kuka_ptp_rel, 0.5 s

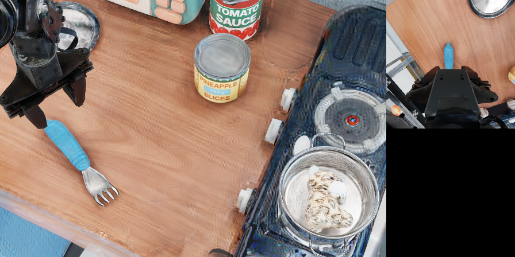R joints 24 9 34 3 46 -45, 250 113 87, -1 1 -100, 92 -40 -1, 35. Camera 22 -177 666, 41 22 -88, 47 -88 0

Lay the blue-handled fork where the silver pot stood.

END
